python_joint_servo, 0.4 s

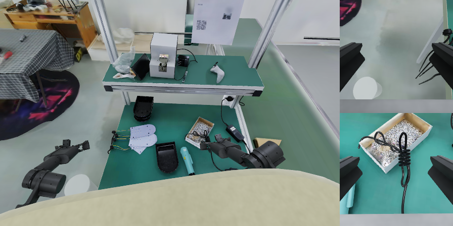R joints -101 73 72 -117 -2 61 22, 499 -278 129, 67 5 -74, 7 -100 0, 78. L joints -79 -89 105 -101 19 44 -21, 596 410 116, 75 0 -67, -1 -100 -2, 78. Torso joints 371. Base. Head -8 51. Camera 117 -8 878, 62 -9 -78, -15 -99 0
right.servo_j([-1.761, 1.267, 1.264, -2.048, -0.028, 1.069, 0.384])
right.gripper.move(0.078)
left.servo_j([-1.382, -1.558, 1.839, -1.754, 0.328, 0.767, -0.374])
left.gripper.move(0.078)
torso.move(0.371)
base.move(0.000, 0.000, 0.000)
head.move(-0.139, 0.888)

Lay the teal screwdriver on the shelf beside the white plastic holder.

right.servo_j([-1.761, 1.286, 1.198, -2.039, -0.097, 1.085, 0.437])
